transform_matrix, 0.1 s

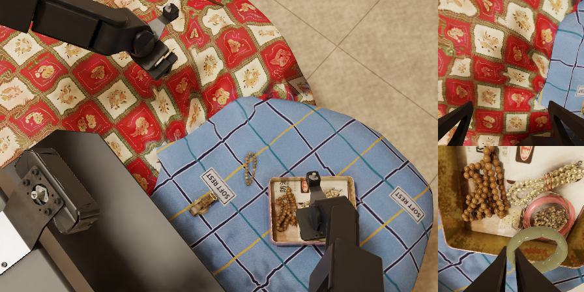R 437 -175 73, -5 3 -100, 86 -50 -6, 10. L 387 327 208, 19 2 -98, 12 -99 1, 89. Camera 137 -203 1285, 21 25 -95, 77 -64 0
right matrix: 0.504 0.863 -0.049 0.437 0.864 -0.503 0.027 -0.175 -0.001 -0.056 -0.998 0.073; gripper: 0.010
left matrix: 0.974 0.115 0.195 0.387 0.115 -0.993 0.015 0.327 0.195 0.007 -0.981 0.208; gripper: 0.089

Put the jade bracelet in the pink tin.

right matrix: 0.504 0.864 -0.005 0.465 0.864 -0.504 -0.009 -0.192 -0.010 0.000 -1.000 0.064; gripper: 0.000
left matrix: 0.974 0.115 0.194 0.387 0.114 -0.993 0.015 0.327 0.195 0.008 -0.981 0.208; gripper: 0.090
